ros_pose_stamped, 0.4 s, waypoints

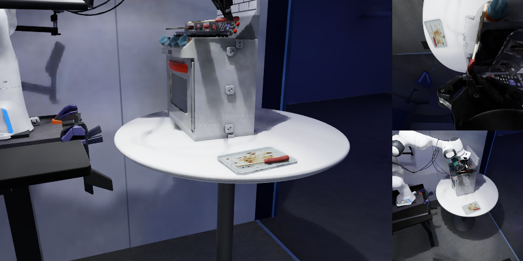R 693 -163 428, 41 -5 -91, 14 99 1, 12. Camera 134 -1094 367, 41 86 -29, 90 -43 0
pose: {position: {x: 0.6926, y: -0.1628, z: 0.4285}, orientation: {x: 0.072, y: 0.975, z: -0.010, w: 0.209}}
gripper: {position: 0.0118}

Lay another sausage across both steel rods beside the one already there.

pose: {position: {x: 0.6884, y: -0.0015, z: 0.4607}, orientation: {x: 0.070, y: 0.981, z: -0.009, w: 0.183}}
gripper: {position: 0.0121}
